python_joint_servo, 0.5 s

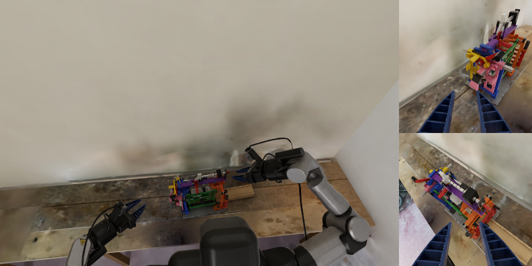R joints -54 -86 10 -110 -120 73 -87, 387 -148 349, 33 68 -66, 71 -63 -30, 40. L joints 52 70 53 -124 -32 -44 -19, 328 304 269, 67 -67 -32, -71 -71 0, 30. Camera -65 41 1203, 65 -4 -76, -9 -100 -3
right.servo_j([-0.937, -1.506, 0.173, -1.923, -2.101, 1.273, -1.520])
right.gripper.move(0.040)
left.servo_j([0.901, 1.215, 0.926, -2.171, -0.566, -0.774, -0.331])
left.gripper.move(0.030)

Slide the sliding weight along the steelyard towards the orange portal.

right.servo_j([-0.362, -1.430, -0.299, -1.937, -2.192, 1.242, -1.859])
